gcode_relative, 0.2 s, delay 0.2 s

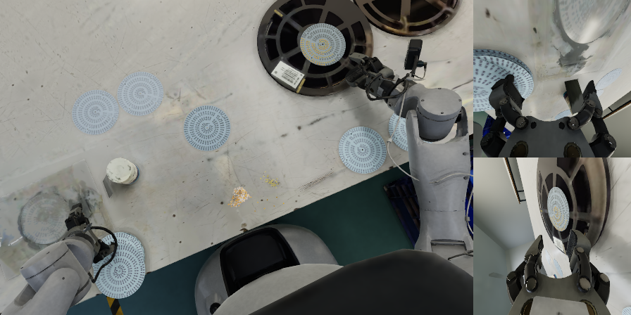R 461 -416 75, 86 18 -48, -47 -10 -88, 48. L 334 346 40, 34 5 -94, 93 15 35, 120. Camera 233 4 859, 15 -6 -99, -39 -92 0

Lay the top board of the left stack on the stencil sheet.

T1 G91 G1 X-2.6 Y-0.8 Z2.6
T2 G91 G1 X-1.6 Y-0.2 Z0.2 A0.0 B0.0 C0.0 S120.5
